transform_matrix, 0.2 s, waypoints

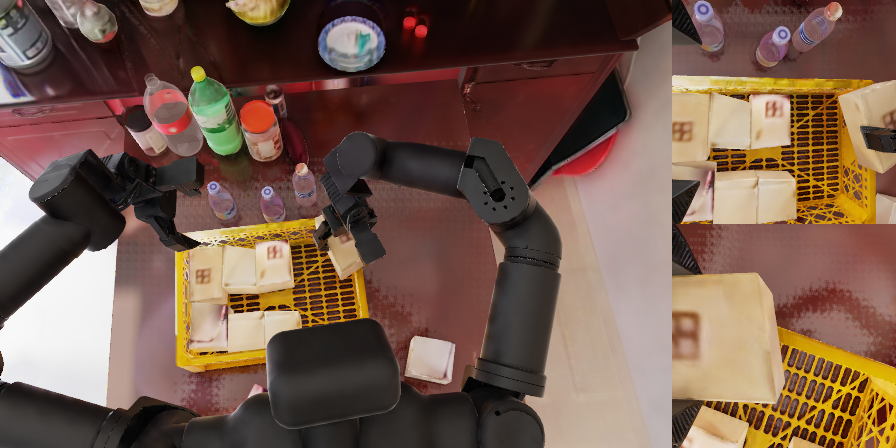R 419 -59 196, 0 0 -100, -37 93 0, 93. L 433 238 332, 0 -34 -94, -100 0 0, 103. Camera 17 -20 1313, 37 -2 -93, -9 -100 -2
right matrix: -0.930 -0.367 0.004 0.419 -0.367 0.930 0.004 -0.059 -0.005 0.002 -1.000 0.196; gripper: 0.093
left matrix: -0.004 -1.000 -0.002 0.433 -0.941 0.004 -0.339 0.238 0.339 0.000 -0.941 0.332; gripper: 0.103

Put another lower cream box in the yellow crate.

right matrix: -0.957 -0.289 0.002 0.412 -0.289 0.957 0.005 -0.039 -0.004 0.004 -1.000 0.197; gripper: 0.086
left matrix: -0.004 -1.000 -0.001 0.433 -0.941 0.004 -0.339 0.238 0.339 0.000 -0.941 0.332
